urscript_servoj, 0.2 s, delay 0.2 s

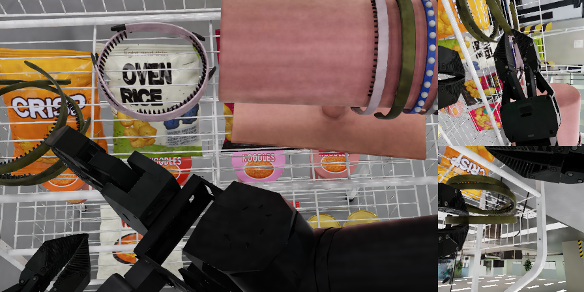R joints -72 -8 125 -81 -6 25 -26, 512 195 82, 57 76 -31, 19 24 95, 12. L joints -13 64 -76 -103 45 -24 21, 409 170 37, 82 -47 -34, -50 -87 0, 0. Camera 230 19 772, 37 -1 -93, -2 -100 0
servoj([-1.2497, -0.1398, 2.1823, -1.4189, -0.0962, 0.4314, -0.4489]) # right
rq_move(222) # right
servoj([-0.2278, 1.1171, -1.3180, -1.7996, 0.7877, -0.4191, 0.3651]) # left
rq_move(255) # left

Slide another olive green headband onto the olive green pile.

servoj([-1.1926, -0.1552, 2.1262, -1.3849, -0.0159, 0.4191, -0.4011]) # right
rq_move(182) # right
